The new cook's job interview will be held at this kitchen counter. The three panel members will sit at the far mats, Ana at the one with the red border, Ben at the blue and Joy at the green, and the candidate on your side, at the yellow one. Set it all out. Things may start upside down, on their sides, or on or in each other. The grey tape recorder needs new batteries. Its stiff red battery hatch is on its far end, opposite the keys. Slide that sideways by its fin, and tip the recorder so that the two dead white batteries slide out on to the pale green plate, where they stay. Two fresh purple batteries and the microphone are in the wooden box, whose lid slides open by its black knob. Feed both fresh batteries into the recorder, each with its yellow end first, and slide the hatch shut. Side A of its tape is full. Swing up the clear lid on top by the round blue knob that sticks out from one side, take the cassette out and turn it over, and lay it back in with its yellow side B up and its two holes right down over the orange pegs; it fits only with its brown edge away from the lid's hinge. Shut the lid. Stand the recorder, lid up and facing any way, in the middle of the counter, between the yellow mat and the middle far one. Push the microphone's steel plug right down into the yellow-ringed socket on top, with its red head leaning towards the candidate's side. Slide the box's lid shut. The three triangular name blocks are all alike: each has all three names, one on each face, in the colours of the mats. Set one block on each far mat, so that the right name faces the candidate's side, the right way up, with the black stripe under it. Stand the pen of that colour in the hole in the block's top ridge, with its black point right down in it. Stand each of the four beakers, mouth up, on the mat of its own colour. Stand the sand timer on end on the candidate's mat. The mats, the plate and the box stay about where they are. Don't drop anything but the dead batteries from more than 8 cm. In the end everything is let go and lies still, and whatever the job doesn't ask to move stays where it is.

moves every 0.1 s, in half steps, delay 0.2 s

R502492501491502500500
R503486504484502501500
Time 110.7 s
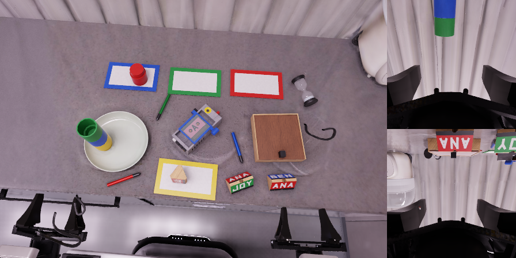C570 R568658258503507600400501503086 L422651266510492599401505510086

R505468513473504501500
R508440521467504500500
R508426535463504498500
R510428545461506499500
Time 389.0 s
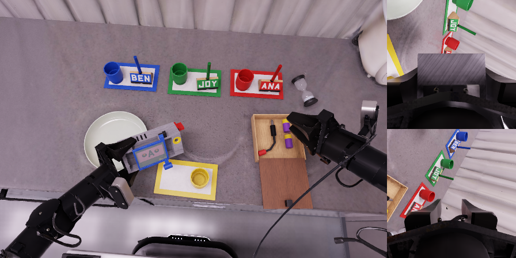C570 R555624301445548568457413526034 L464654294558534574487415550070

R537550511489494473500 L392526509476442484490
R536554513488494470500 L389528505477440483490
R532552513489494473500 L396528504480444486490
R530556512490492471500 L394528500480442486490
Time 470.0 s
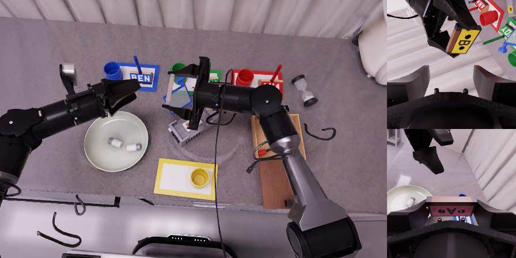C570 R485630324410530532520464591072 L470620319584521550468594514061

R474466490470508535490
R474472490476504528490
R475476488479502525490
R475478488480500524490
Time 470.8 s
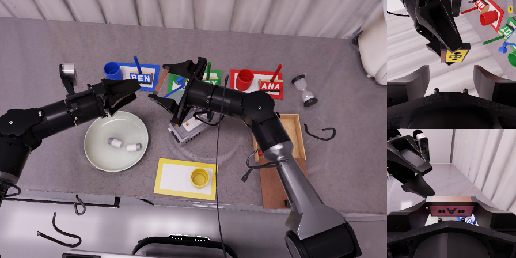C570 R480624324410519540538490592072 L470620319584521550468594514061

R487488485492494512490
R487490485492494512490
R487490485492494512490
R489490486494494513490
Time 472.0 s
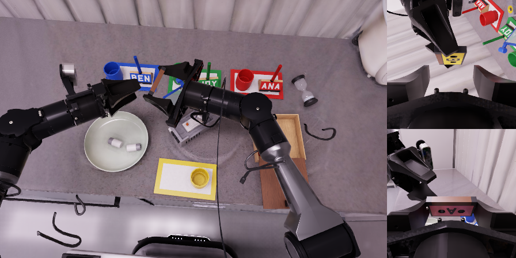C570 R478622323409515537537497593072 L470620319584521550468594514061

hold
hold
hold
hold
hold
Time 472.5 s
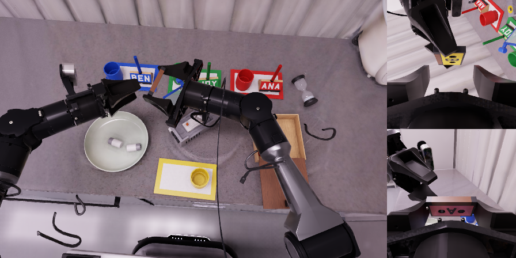C570 R478622323408515537537497593072 L470620319584521550468594514061

hold
hold
hold
hold
hold
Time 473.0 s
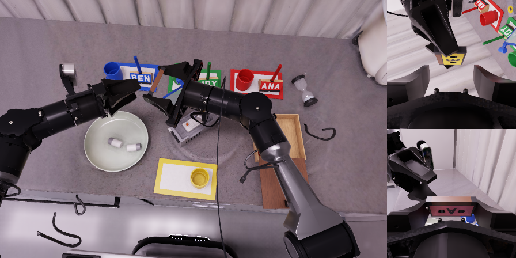C570 R478622323408515537537497593072 L470620319584521550468594514061

L504500506
L510500511498498499500
L515500511
L518508513496500500500
L511512514
L503512512
L499512511
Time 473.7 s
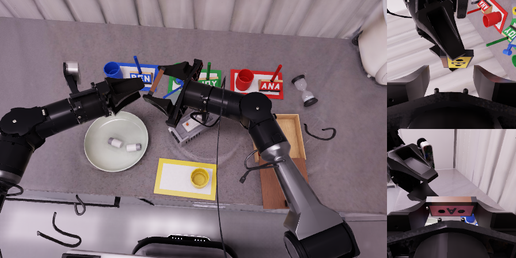C570 R478622323408515537537497593072 L473619319585520549469594515061

L498510508
L498510508
L498510508
L503510512
L507508514501498503500
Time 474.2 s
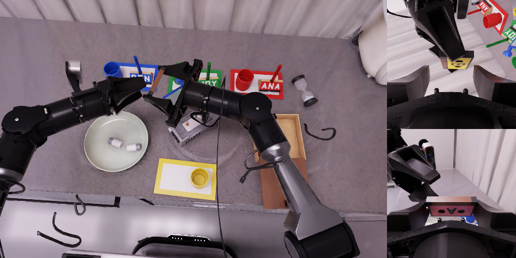C570 R478622323408515537537497593072 L473619320585520549470594514061

L511504514
L513502510
L515502510
L515504510
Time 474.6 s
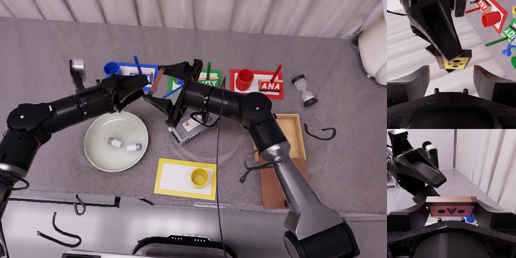C570 R478622323408515537537497593072 L474620322584521549469594513061

L515506510
L514506509
L510502507
L511500505
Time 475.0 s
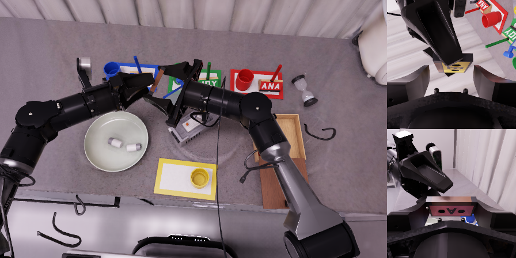C570 R478622323408515537537497593072 L477622323584522549468594513061

L512500503
L510500502
L504496500
L500494500
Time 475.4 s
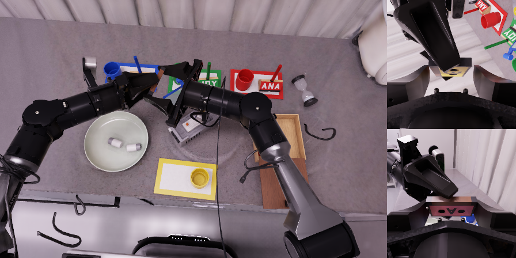C570 R478622323408515537537497593072 L479623324584522549468594512061

L500492500
L500492500
L501492498
L499494497
L499494497
L499496497
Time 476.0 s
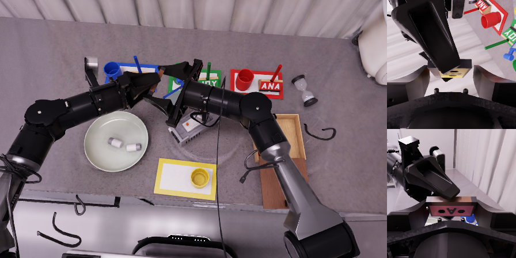C570 R478622323408515537537497593072 L480623325584522549468594513061

L499496497501500498460
L499496497501500498460
L499498497500500500460
L498500499500500500460
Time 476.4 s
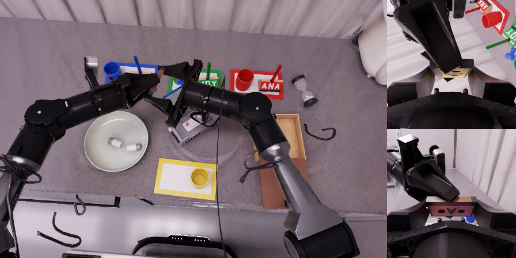C570 R478622323408515537537497593072 L480622325584521550468594514046

L498500499500500500460
L498500499500500500460
hold
hold
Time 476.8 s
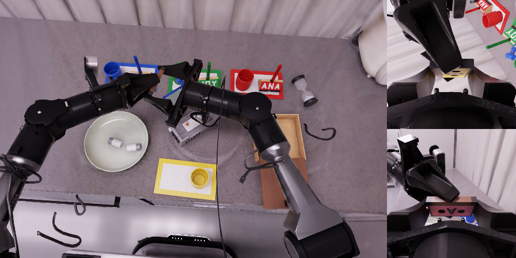C570 R478622323408515537537497593072 L480622325584521550468594514046

hold
hold
R500500500500500500514
R500500500500500500514
R500500500500500500512
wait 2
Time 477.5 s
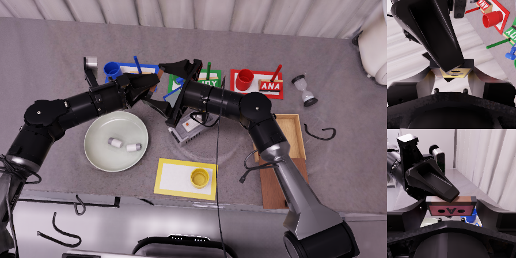C570 R478622323408515537537497593084 L480622325584521550468594514046

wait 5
R512502488500498500500
R525504476501496498500
R550506473500498496500
R571504476499502493500
R585510474501506483500
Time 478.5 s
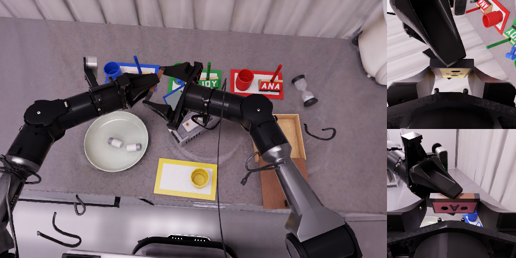C570 R479623321408516536536498593084 L480622324584521550468594514046

R589518471502510472500
R569522475502508472500
R569526475500510471500 L502508501504502506490
R575532473500510471500 L504514502508502511490
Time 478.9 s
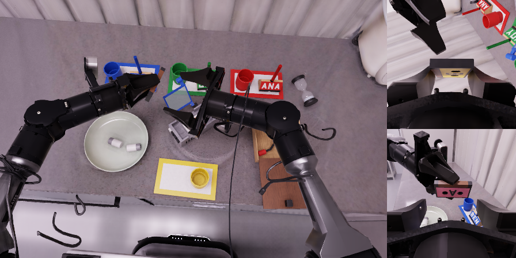C570 R491622316411522539538493592084 L480622324584521549468594514046

R581534474501514470500 L505518503511504514490
R587536475502514468500 L509528504513506519490
R589538476500516467500 L514538504515506525490
R587542479500516467500 L517542506516508527490
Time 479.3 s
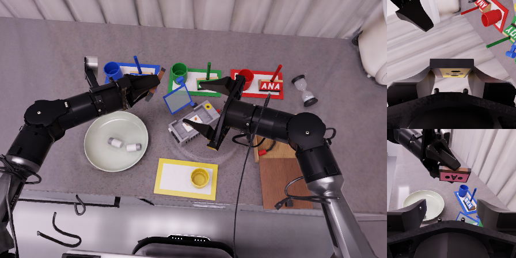C570 R502623310416534543540484590084 L480623324584522549465592518046

R589546480500518467500 L519542507518508528490
R592546484500518467500 L521542508519508529490
R591548486500518467500 L521540508520506527490
R592548484498518466500 L520540509522506528490
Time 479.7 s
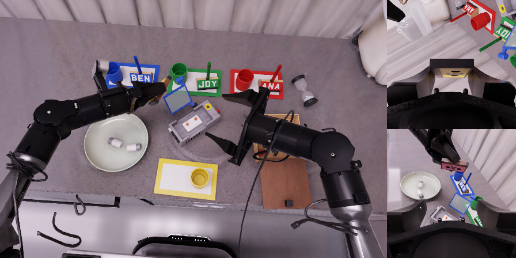C570 R515625303425545548541474588084 L482629324584530546455585527046

R594550485498520466500 L519540511524508529490
R593550486500520467500 L517542510521508530490
R596552490500520467500 L518542509521508530490
R598552489499520464500 L520540509523508531490
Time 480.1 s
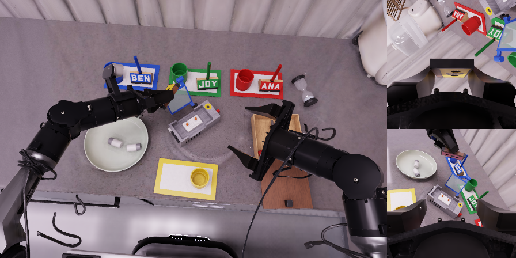C570 R528627296437555554541465584084 L486636324582536544446575539046

R595550492499520464500 L519536511524508529490
R597550491500520462500 L518536513524508529490
R602552491503520461500 L518538513524506529490
R598550493502518463500 L516534512525506527490
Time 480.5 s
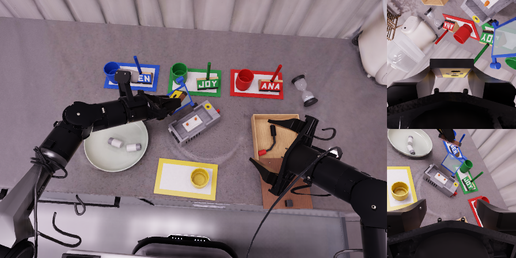C570 R540630290450563560541456580084 L489643323579544542439563549046

R600550494500518462500 L516534514527508528490
R605548494499520460500 L516538514527508531490
R602548495500520462500 L514538513526506530490
R605546492499520460500 L514536513526508530490
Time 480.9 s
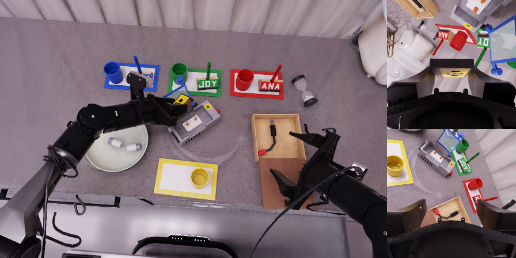C570 R551632284465568565539447576084 L493649323576549542436549559046

R608546491500520458500 L513538515528508529490
R604542496499518460500 L510534516527508528490
R608542496500520458500 L512536517528508529490
R614538497501520456500 L513540515527508531490
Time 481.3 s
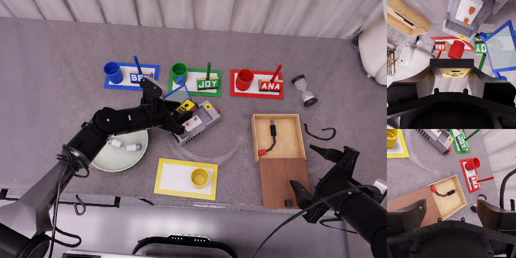C570 R563635278481571568535440572084 L496656323572555542435534568046

R609536499502520459500 L510534516528508529490
R612532498501520456500 L508534515527508526490
R616532493502520454500 L508534515526510525490
R610530497500520458500 L507530514523508522490
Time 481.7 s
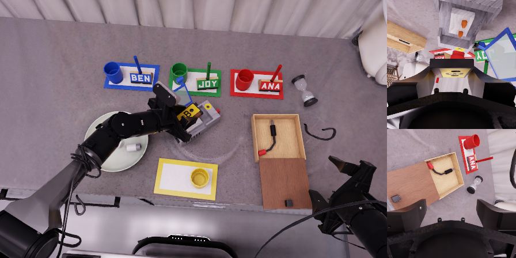C570 R574638273498572570530434569084 L499664323568560542437519575046

R609528494500520458500 L502526514520506518490
R605526494496518461500 L499516515519504516490
R601524493496518461500 L497512516518502513490
R584522500496514467500 L498506514515500511490
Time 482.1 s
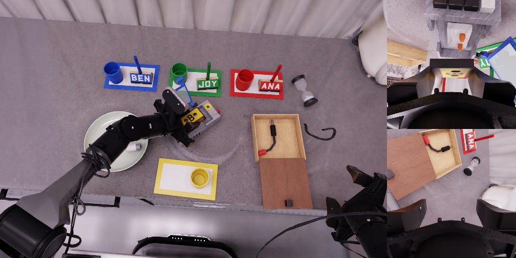C570 R584641269515569571525428565084 L501670322566563541441509580046

R577520501496512471500 L495506515514498509490
R573518504497512474500 L495504515512498508490
R572518503496512476500 L495504515513496506490
R566518505495512478500 L495500515511496505490
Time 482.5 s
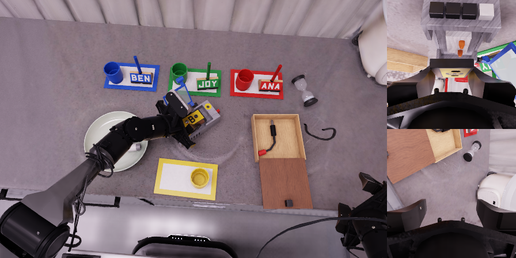C570 R591642266525567570522426563084 L502672322565564541443506582046

R564516504495510478500 L495500515512496503490
R558514508494508480500 L495496515512496503490
R557514507494508480500 L493500514511496505490
R555514506493508481500 L493504514509496504490
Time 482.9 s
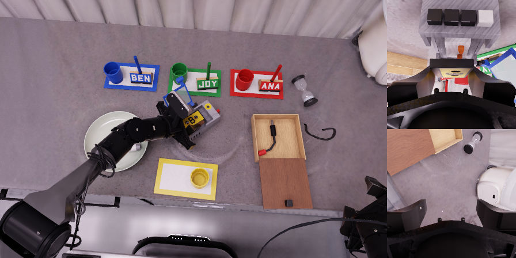C570 R595643264530566569521425562084 L502674322564565541443505582046

R558516503493510481500 L494508513506496505490
R555514506494508484500 L494504513509496504490
R551514509494506484500 L492498512509496504490
R548512512494506484500 L494494513509496504490
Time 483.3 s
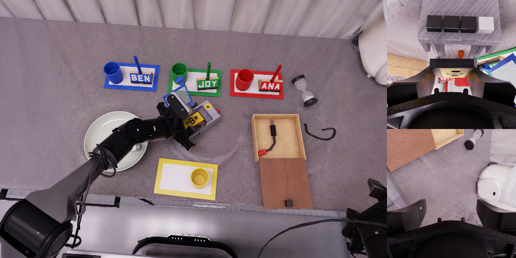C570 R596644263533565568521425562084 L502676322564565541443505582046

R544512514494504484500 L494492513509496504490
R544510514495506487500 L494490513509496504490
R544510514495504487500 L494490513511496505490
R538506514497504488500 L495492511509498504490
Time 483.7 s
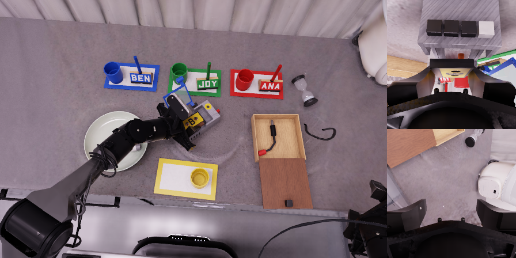C570 R597644262535565568520425562084 L502677322564565541443505582046

R527506513498502490500 L497492507505498503490
R520502509499502493500 L497492505
R509500504 L498492504
R503498504 L499492502
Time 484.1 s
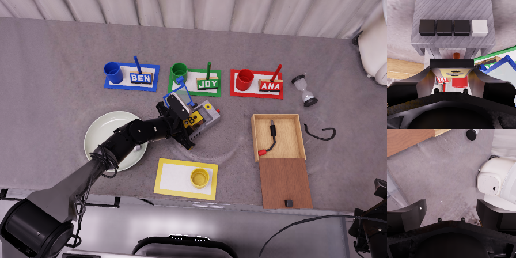C570 R601645263539564566517425564084 L501677324562565543442502581046

L501492503
L501492503
L502494501
L502494501
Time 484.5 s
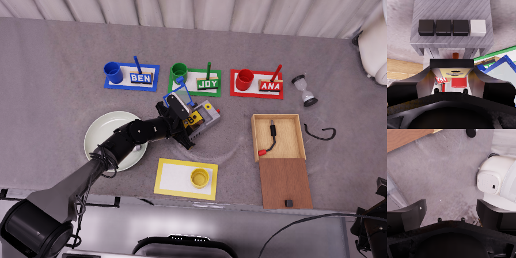C570 R602645264540564566517424563084 L501677324562565544441501581046

L502496501
hold
hold
hold
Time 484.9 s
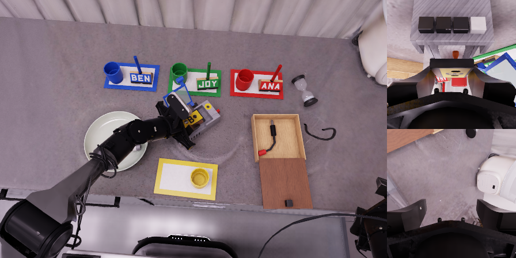C570 R602645264540564566517424563084 L501676324562565544441501581046

L500498500
L502498501
L501502503
L502506501
L500512500
L500516500
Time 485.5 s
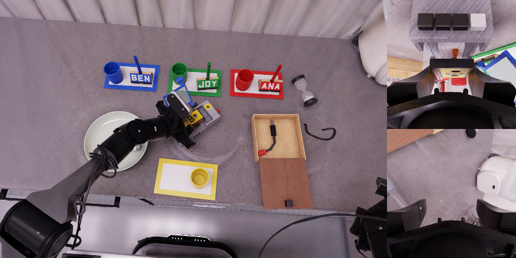C570 R602645264540564566517424563084 L501675324562565544441501581046

L501520498
L499524497
L499530497
L500534496
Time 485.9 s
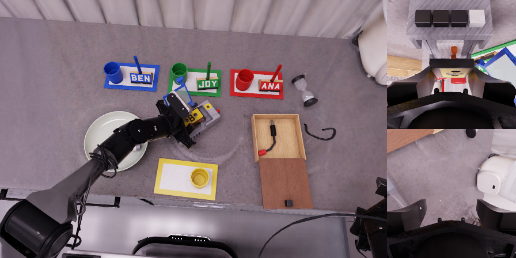C570 R602645264540564566517424563084 L501675325562564545441500581046

L500536496
L499538493495500502490
L499534493495500502490
L499530493495502502490
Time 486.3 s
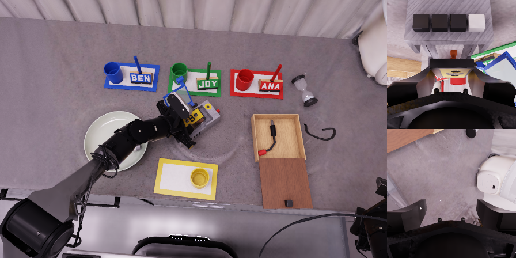C570 R602645264540564566517424563084 L502676325562563546441500581046

L499526493495502502490
L499524493495502502490
L499524493494502504490
L497524492494500504490
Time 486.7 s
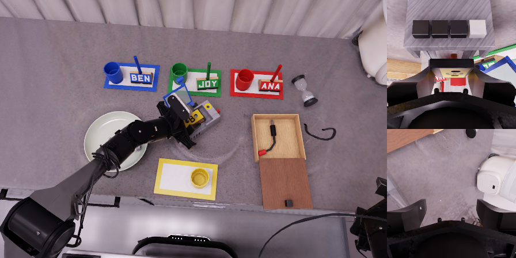C570 R602645264540564566517424563084 L502677325562563546441499581046

L499520493
L498514495
L499508497
hold
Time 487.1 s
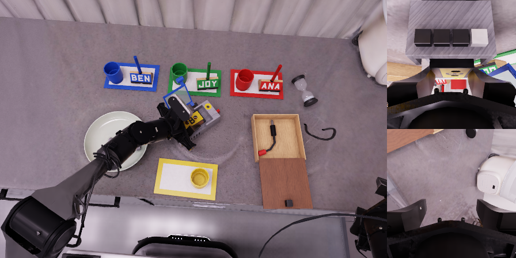C570 R602645264540564566517424563084 L502679325562564545441500581046

hold
hold
R494496508502494496500 L501500498500502500515
R488494516502488492500 L501500498500502500515
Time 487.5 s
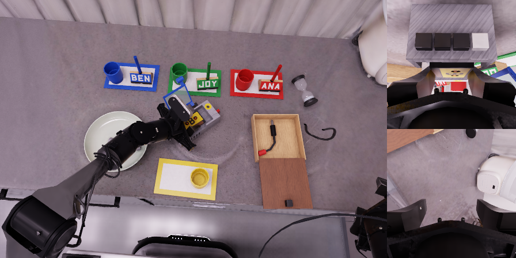C570 R602645264540564566517424563084 L501680324561565545441501581046

R472492531502476486500 L501500498500502500513
R460492543502466481500
R445496551503460479500
R439500555501456479500
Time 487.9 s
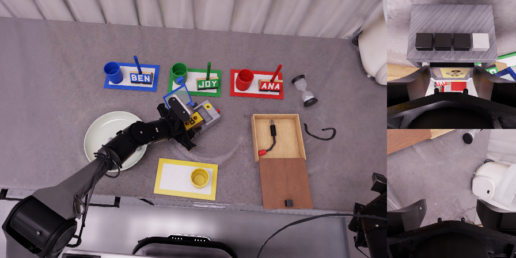C570 R599643267537561570508423563084 L501680324562565544441501581060

R432500559500456480500 L496492498
R432500559500454478500 L495484496497500501500
R454500540501470485500 L495484496
R455496539502470481500 L492474494
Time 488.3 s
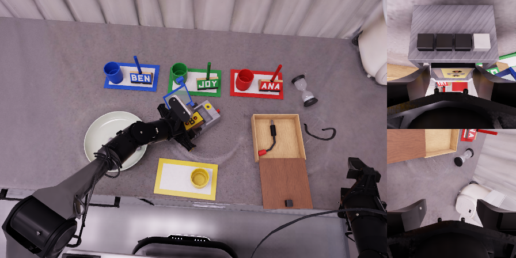C570 R589643276525557578485422561084 L502680324562566544442501581060

R445492545504466482500 L490462493
R456492537503472484500 L493464497
R453490539504470482500 L479462501503492499500
R443488546506468483500 L465460508502484501500
